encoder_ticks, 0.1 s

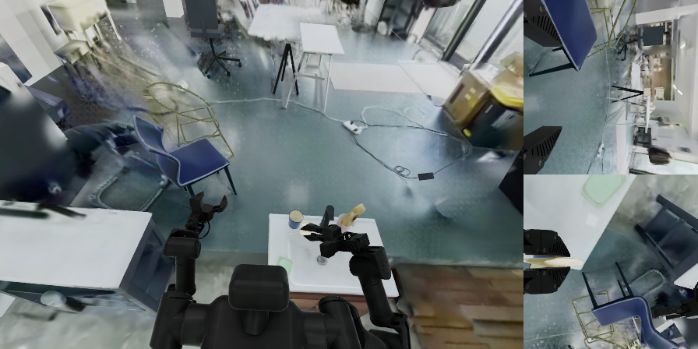R joints 9 -43 -24 -137 8 1 82, 401 -208 219, 46 60 -65, 70 21 69, 15. L joints -13 11 8 -134 12 67 -9, 591 235 218, 95 -15 -27, -15 -99 1, 108. Camera -101 -2 1152, 67 0 -75, 4 -100 3
2154,1561,1773,487,2135,2061,2983,15,1902,2169,2137,523,2180,2807,1947,108

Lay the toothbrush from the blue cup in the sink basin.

2295,1605,1711,452,2243,1885,2954,0,1902,2169,2137,523,2180,2807,1947,108
